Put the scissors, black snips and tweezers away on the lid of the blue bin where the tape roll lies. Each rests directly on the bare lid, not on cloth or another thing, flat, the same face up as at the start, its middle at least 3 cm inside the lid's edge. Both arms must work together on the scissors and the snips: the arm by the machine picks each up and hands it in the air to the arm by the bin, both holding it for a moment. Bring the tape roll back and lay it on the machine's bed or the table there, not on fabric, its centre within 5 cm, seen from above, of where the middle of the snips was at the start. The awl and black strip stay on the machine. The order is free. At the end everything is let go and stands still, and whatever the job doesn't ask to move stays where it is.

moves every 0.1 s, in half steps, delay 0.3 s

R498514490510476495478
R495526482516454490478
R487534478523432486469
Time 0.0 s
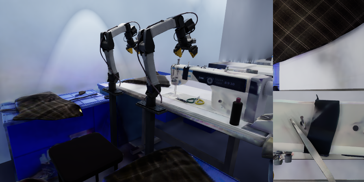C516 R585527543540587531563499423094 L498529650536588530563501422094

R481528491529414483478
R482526500533406478469
R480524504537402476478
R487512515530424478490
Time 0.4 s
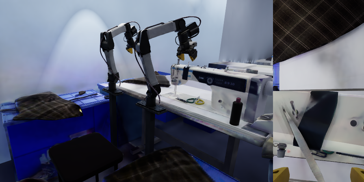C516 R585534535534583544576503436052 L498529650536588530563501422094

R497498521523448477500
R497488521516470482500
R497490516512484489500
R496494510510492495500
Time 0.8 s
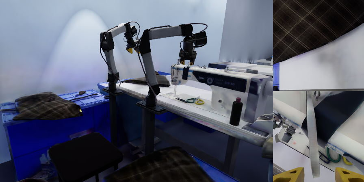C516 R584538534519575563594504467030 L498529650536588530563501422094

R498496509508496499500
R499498504506498500500
hold
hold
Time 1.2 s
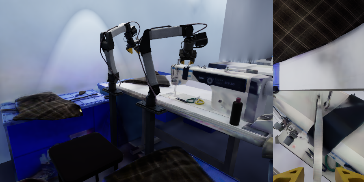C516 R583537536518572567596500473030 L498529650536588530563501422094

hold
hold
hold
R503518505
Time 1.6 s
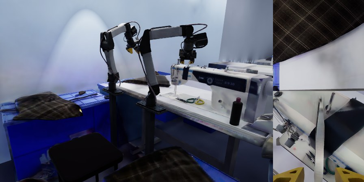C516 R583536536518570569597501474030 L498529650536588530563501422094

R504534511499504501500
R502534510
R493524507
R495512503
R496506502
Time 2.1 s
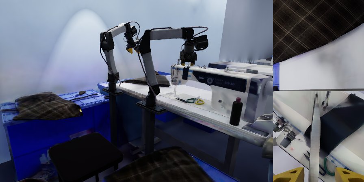C516 R584541537518570569596501473030 L498529650536588530563501422094

hold
hold
hold
hold
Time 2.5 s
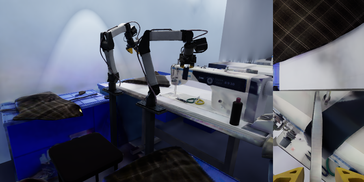C516 R584543537518570569596502473030 L498529650536588530563501422094

hold
hold
hold
hold
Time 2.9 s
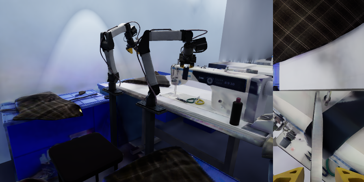C516 R584543537519570569596501472030 L498529650536588530563501422094

hold
hold
R499500501501500499469
R499500501501500499469
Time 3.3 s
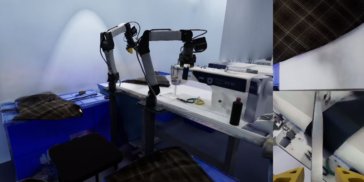C516 R584543537519571568596501472030 L498529650536588530563501422094

R499500501500500500491
R501500501501500501492
R501500501500500500492
R500486500
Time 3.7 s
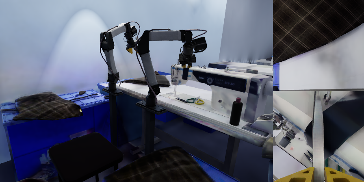C516 R584543537520571568596501472009 L498529650536588530563501422094

R499474499
R489458504500498500492 L508512488497514500500
R485444508501494496492 L516524476496528502500
R459450528501484496492 L526540456493550499489
R435458547501476493492 L535544443493564496489
R404466567501466493492 L539542428494576489486
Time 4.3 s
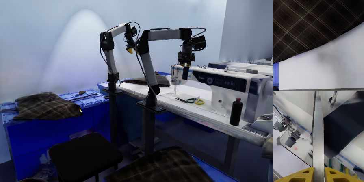C516 R581539537517571568596503473009 L498531649536589527560500420094

R383470575501462493492 L540538421495584485491
R370484578501462499492 L539536414496586478488
R370496578499464504492 L538534411497588473492
R377502576496468507492 L534532407497588468487
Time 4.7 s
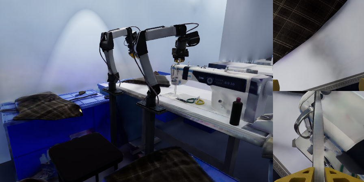C516 R566533548506570571600499493009 L502542640540591507531494405075

R380506575494470510492 L532528406495588463491
R398530570491474510492 L527524403495586458487
R414552568489476509492 L525520402496584454491
R439590563488474508492 L522514402495578448488
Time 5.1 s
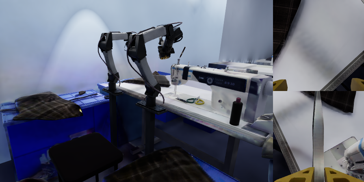C516 R542531564486568572597495524009 L505551627547587483490487401059

R457614564488470505492 L521510404495572445492
R470634561487468502492 L524506409497560449492
R471638560490462502492 L529504416497548455495
R472618547494462500492 L531500429495530466500
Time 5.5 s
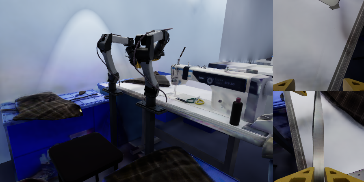C516 R529539574472568568591497541009 L507557615550578463455487412045

R473594537500462500492 L529500440493516478500
R479552521503472500492 L519494461492506488500
R485524508503482500492 L507488474490500496500
R492504503503488500492 L503486487491500498500
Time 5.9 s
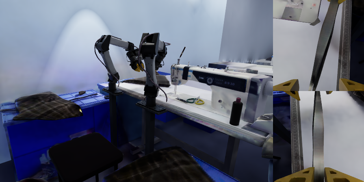C516 R525563586460572557582502557009 L512562602554568450432500427039

R495502503503492500492 L504486490493500496500
R496502502503492500492 L504486490494500495500
R496502502501494501492 L504486490494500495500
L504488490494500495500
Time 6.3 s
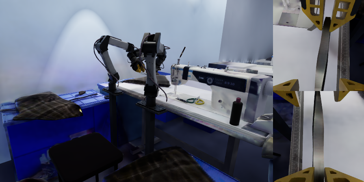C516 R524566587457571555579501561009 L513562601553568449432499427039

L502490494
L503494497
hold
hold
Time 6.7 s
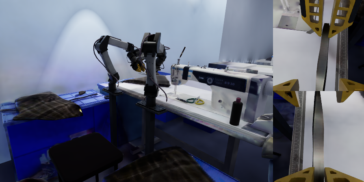C516 R523566587455571554578501563009 L513561599555565447432498427039

hold
hold
L501518496503510500500
L504536490503518500500
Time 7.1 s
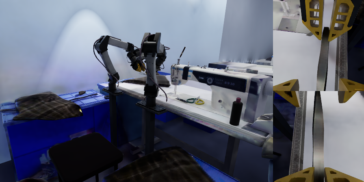C516 R523566587455571554577501563009 L513560599555565447432498427039

L503544487501522501500
L502544489500520503500
L500526494500514500500
L500516497501510499500
L499510499
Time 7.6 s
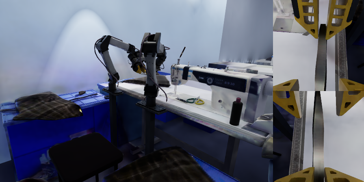C516 R523566587455571554577501563009 L514565598550565443427498432039

L499510499
L499510499
L499510499
L499508499
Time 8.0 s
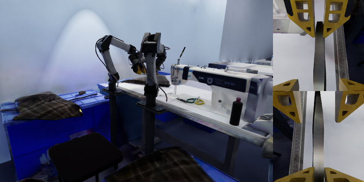C516 R523566587455571554577501563009 L514566597550565442425499434039

L500504500
L500502500499500501461
L500500500499500501461
L500500500500500500486
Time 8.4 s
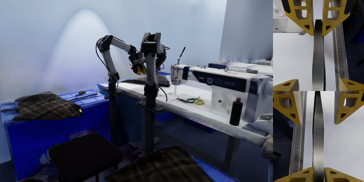C516 R523566587455571554577501563009 L514567597549565441424499435039

L500500500500500500492
L500500500500500500492
L500500500500498500492
hold
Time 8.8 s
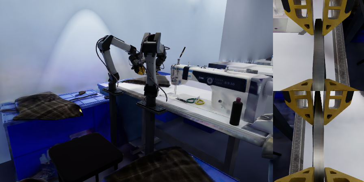C516 R523566587455571554577501563009 L514567597548565441424499435009

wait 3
R501498501501500499534
R500498500501500499534
R500498500500500500522
L500496500
hold
hold
